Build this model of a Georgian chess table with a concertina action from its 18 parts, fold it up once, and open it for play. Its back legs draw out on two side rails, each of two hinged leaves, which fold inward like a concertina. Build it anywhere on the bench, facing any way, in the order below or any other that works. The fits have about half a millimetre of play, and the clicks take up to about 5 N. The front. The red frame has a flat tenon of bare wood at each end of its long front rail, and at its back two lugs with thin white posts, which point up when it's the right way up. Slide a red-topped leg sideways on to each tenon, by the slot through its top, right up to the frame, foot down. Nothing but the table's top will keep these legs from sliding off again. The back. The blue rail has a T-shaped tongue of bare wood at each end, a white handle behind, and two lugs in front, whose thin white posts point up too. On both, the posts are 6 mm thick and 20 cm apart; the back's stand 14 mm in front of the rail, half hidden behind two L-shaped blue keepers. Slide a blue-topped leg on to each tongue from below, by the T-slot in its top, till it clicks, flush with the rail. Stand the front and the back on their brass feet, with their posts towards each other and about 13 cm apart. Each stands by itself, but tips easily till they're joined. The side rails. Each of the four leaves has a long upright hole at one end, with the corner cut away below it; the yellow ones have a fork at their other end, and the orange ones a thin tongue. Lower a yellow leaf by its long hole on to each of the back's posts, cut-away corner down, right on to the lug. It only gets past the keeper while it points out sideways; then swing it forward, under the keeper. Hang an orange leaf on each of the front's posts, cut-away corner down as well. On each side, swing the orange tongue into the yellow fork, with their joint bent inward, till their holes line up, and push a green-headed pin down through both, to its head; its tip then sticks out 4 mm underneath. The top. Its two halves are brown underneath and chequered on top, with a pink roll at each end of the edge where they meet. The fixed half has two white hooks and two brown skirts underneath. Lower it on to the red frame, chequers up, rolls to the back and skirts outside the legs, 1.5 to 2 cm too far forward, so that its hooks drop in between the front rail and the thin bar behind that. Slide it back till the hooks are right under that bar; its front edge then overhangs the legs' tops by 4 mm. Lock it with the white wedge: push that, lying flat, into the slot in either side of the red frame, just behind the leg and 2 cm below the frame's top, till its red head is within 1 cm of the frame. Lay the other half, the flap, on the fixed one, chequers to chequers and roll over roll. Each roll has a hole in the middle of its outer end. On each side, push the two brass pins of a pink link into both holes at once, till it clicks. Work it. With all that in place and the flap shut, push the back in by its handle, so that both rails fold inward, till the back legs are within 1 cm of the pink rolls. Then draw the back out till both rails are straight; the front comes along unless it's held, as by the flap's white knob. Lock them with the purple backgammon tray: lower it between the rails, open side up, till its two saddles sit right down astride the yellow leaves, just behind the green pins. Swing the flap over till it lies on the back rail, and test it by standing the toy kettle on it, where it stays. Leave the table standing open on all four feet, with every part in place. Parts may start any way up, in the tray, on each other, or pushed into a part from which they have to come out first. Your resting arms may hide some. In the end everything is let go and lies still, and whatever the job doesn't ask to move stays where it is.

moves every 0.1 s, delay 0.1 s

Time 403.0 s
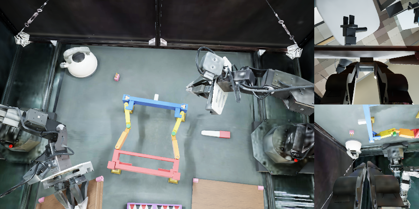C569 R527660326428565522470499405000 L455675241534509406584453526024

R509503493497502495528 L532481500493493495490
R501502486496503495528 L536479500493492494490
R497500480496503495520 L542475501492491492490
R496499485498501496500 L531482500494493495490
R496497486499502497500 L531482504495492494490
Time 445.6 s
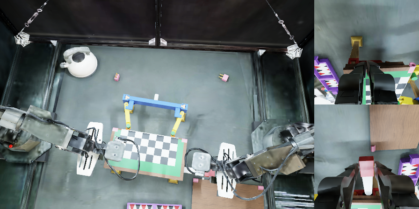C569 R547704270473596501483496402025 L463700284527596496516500599000

R494501501 L501501500
R494500500 L501502500
R494501500 L501502500
R494501500 L501502500
R494501500
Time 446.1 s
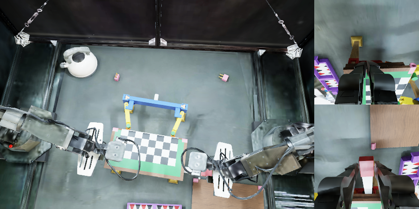C569 R545704271473596501483496402025 L463700284526596496516500599000

R494501500
R494501500
R494500500
R494500501
R494500500
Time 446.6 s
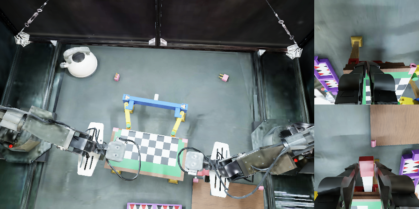C569 R543704271474596501483496401025 L463700284526596496516500599000

R493500500
R495501500
R497501500
hold
hold
